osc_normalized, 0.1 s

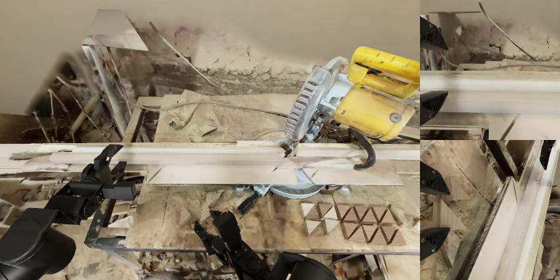R 323 157 104, 39 73 -57, 88 -47 0, 49. L 354 503 186, 85 33 -40, -36 -18 -92, 61. Camera 131 48 749, 57 29 -77, 45 -89 0

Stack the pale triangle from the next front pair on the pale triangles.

[-0.028, 0.086, -0.003, 0.002, 0.004, 0.043, 0.36, 0.000, 0.000, 0.000, 0.000, 0.000, 0.000, -0.15]
